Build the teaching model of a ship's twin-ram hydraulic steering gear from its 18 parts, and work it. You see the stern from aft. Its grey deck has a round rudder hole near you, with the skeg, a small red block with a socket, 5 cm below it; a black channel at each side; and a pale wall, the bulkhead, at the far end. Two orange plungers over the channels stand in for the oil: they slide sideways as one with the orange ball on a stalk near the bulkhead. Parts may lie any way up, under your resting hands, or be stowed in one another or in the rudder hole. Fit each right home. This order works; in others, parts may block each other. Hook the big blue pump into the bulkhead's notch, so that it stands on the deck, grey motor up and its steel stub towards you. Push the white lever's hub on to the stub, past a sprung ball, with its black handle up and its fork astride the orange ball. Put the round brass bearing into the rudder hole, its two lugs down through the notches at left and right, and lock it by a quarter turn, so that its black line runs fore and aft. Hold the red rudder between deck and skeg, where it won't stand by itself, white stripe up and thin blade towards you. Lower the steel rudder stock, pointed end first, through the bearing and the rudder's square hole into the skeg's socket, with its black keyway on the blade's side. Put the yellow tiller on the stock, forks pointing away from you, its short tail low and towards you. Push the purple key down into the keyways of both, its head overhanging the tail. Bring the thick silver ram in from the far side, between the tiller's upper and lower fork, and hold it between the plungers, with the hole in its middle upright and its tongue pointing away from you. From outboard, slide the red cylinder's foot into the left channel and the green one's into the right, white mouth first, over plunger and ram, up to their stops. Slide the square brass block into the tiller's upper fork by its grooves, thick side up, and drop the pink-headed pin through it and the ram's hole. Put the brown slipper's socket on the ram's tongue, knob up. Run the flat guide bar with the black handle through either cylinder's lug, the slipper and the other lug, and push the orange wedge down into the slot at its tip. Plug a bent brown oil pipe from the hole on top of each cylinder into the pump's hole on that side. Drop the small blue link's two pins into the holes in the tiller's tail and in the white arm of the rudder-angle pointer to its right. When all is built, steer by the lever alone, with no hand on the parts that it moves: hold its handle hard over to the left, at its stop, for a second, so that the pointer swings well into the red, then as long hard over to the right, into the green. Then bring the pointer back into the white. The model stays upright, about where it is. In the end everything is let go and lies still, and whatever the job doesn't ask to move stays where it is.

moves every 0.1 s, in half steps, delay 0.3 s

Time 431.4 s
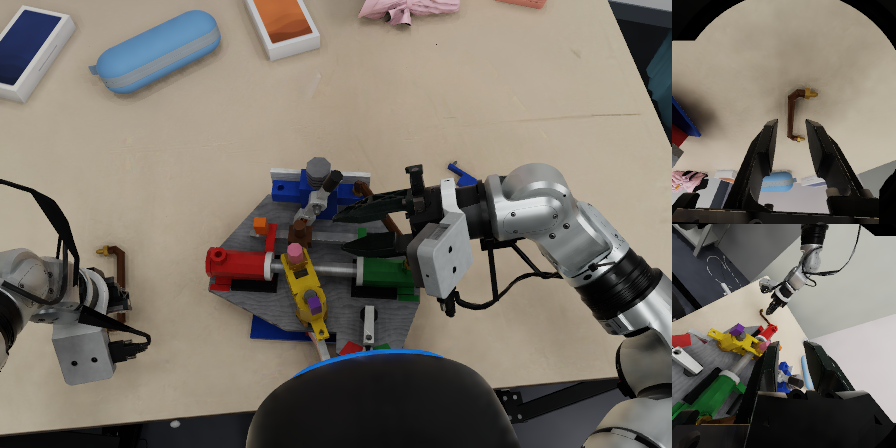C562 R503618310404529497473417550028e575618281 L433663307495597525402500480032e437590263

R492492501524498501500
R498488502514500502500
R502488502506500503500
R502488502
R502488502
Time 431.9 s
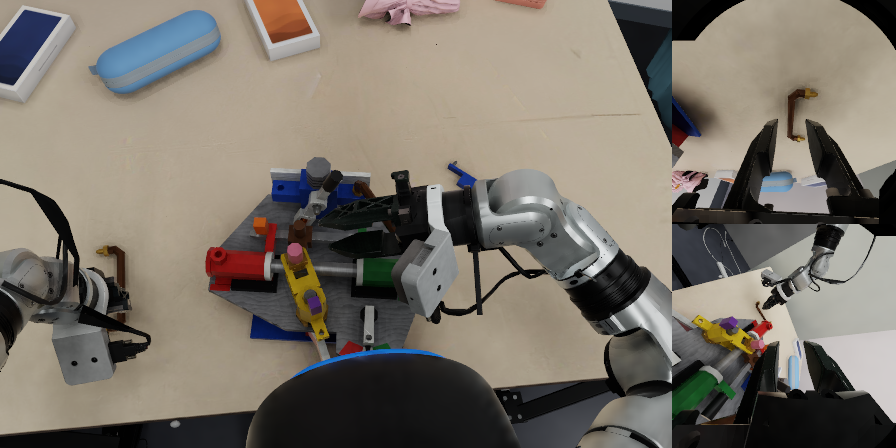C562 R500618310405531500471410533028e574620282 L433663307495597525402500480032e437590263

R502490502
R502492502
R502494500
hold
hold
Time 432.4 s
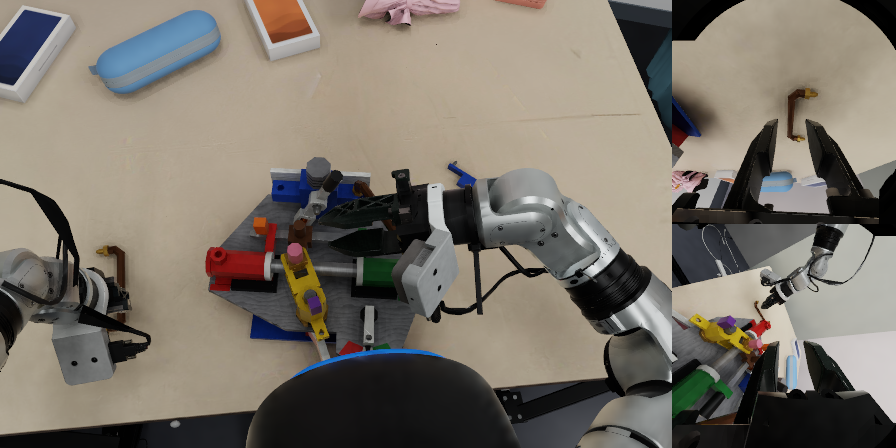C562 R500617310405530501472409531028e574620282 L433663307495597525402500480032e437590263

hold
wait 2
L499514506
L499524510
L496530512
L497518510
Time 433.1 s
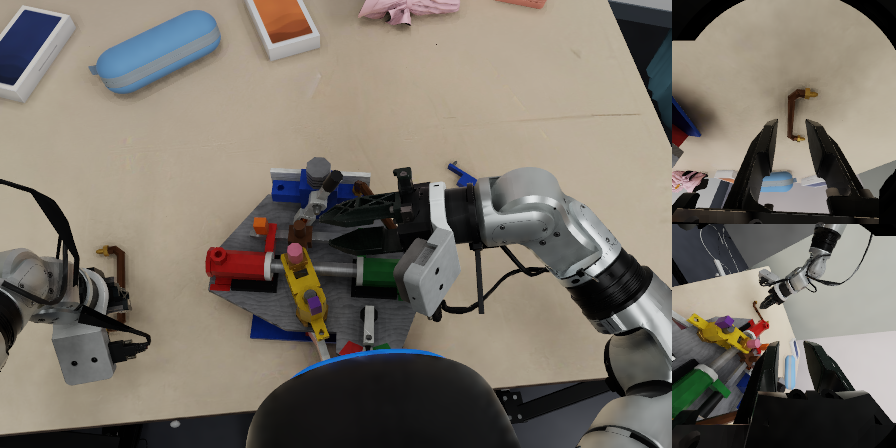C562 R500616310404529501472409531028e574620282 L434663307495597525402500480032e437591263

L497514508
L497514506
L497516506
L497516506
L497516506
